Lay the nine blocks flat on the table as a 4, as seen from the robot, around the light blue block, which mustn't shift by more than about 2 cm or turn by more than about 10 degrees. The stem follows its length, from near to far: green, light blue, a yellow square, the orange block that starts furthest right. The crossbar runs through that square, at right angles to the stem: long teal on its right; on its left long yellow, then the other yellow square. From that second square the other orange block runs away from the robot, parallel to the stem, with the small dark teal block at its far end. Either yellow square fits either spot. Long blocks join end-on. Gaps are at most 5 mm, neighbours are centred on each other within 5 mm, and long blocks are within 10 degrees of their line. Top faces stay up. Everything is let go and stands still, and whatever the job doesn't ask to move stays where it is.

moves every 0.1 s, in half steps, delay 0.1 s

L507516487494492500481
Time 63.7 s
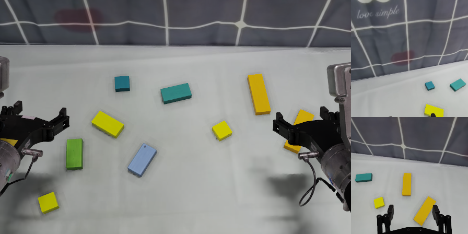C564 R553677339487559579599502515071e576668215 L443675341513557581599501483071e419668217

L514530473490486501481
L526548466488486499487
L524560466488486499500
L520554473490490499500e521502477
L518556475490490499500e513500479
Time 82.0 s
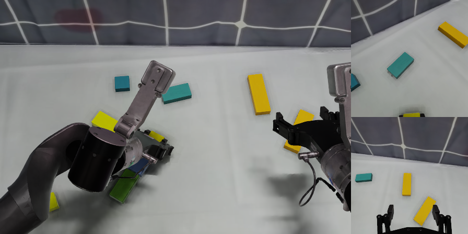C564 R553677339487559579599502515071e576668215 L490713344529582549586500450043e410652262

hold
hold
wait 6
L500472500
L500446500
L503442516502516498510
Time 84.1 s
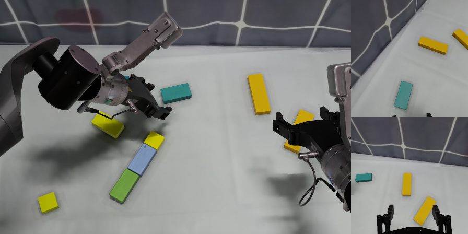C564 R553677339487559579599502515071e576668215 L492702362548582531554500416055e411629282

L503506518500510500500
L503506514500508500500
L503506514500508500500
L501506514500508502500
L501504514500508502500
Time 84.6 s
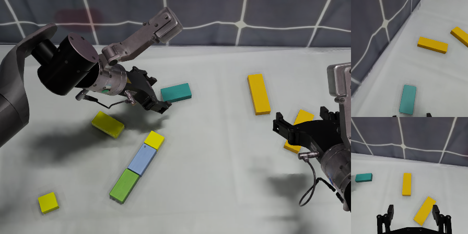C564 R553677339487559579599502515071e576668215 L492704365551582527547500412055e415627285

L503502508
hold
hold
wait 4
L516504507
L531510514
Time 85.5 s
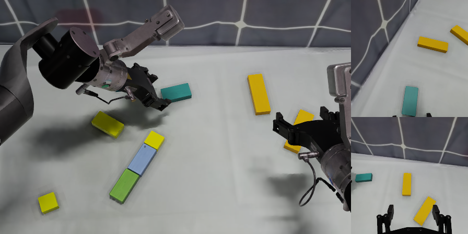C564 R553677339487559579599502515071e576668215 L493704367551582526545500411055e420626286

L541518517
L539526519
L529534512
L516538505
L504532500500500500491
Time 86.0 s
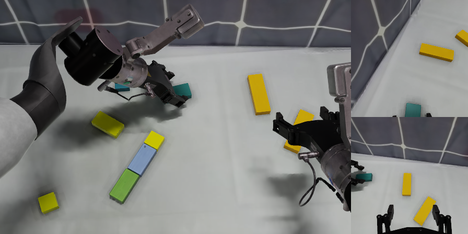C564 R553677339487559579599502515071e576668215 L501710371551582526545500411055e430628288

L502520498500500500491
L498512498500498500464
L500506500500498500468
L500502498498500500479
L500502498498500500485
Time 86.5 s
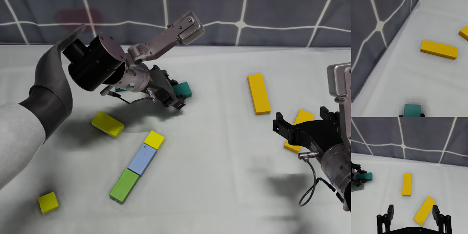C564 R553677339487559579599502515071e576668215 L501713371551582526545500411032e433630288

L500502498500500500486
L500502500500500500486
L498476498
L498448500
L500454504
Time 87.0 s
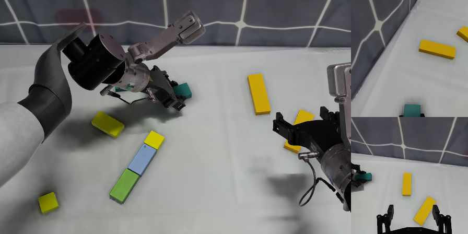C564 R553677339487559579599502515071e576668215 L501709370551582525545499411031e431629288

L502478506
hold
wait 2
L501492486500516500490
L502488470500532500490
L495486458502538500490
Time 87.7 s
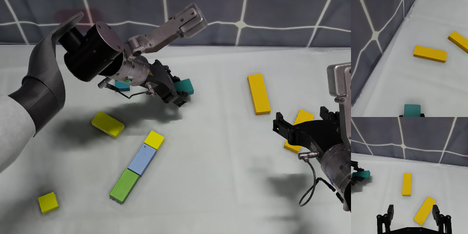C564 R553677339487559579599502515071e576668215 L502705367554582519534499406031e428626289

L495488448502540500490
L498490440500540502490
L500490438500540502490
L500492438500540500490
L498496440500540500490
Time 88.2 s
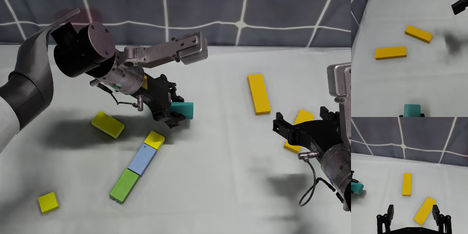C564 R553677339487559579599502515071e576668215 L502703352558582499499499400031e424622289

L498498464500524500490
L500500470502520500490
L500504464502524500490
L499504460500524500490
L499502478500514502490
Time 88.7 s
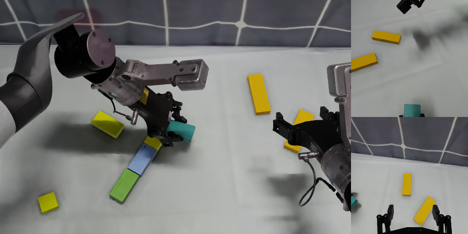C564 R553677339487559579599502515071e576668215 L502703342556582486477500403031e423621289

L499506484500512502490
L501508482500514500490
L501510482500514500490
L501510484500512500490
L501510486500510500490
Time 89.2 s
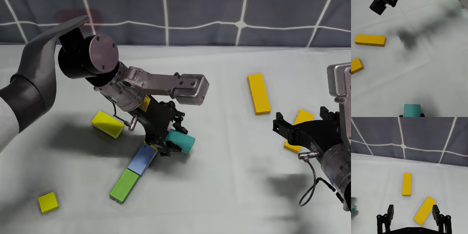C564 R553677339487559579599502515071e576668215 L502704338554582481466500406031e424621290

L501510486500510500490
L501510484500510500490
L501508488498508500490
L500506494
hold
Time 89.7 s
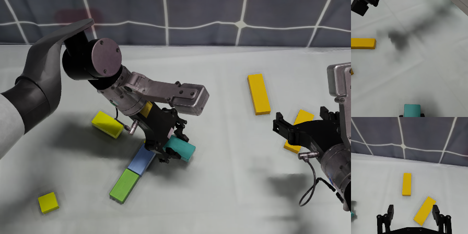C564 R553677339487559579599502515071e576668215 L502706336553582477460500408031e426622290

hold
L502502496
L502502496
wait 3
L500506498
L500510500502502500490
L498514500
L498514502
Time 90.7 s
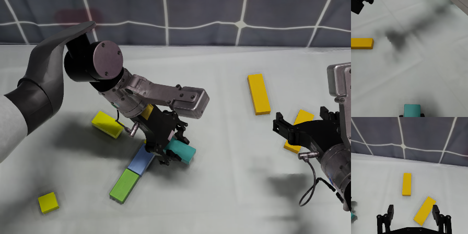C564 R553677339487559579599502515071e576668215 L502707335553582477459500409031e427623290

L498516502
L498516504
L496514504
L494512504e512496503
L492510507e512494503
